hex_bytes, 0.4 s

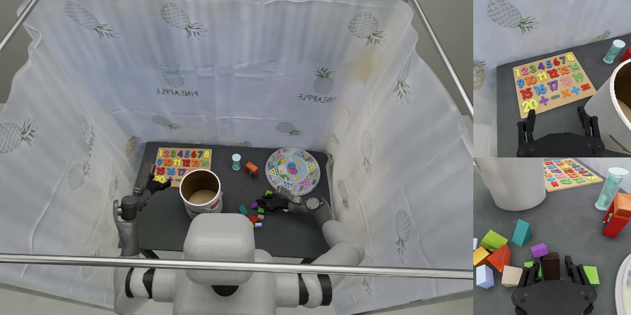R 133 1330 572, -86 43 29, 32 -1 95, 44. L -339 1155 605, 23 58 78, 96 1 -29, 72. Camera 1366, 0 85 53, 100 0 0

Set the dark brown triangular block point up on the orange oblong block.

7E67F382C8038157FBCE5800800800800800800000
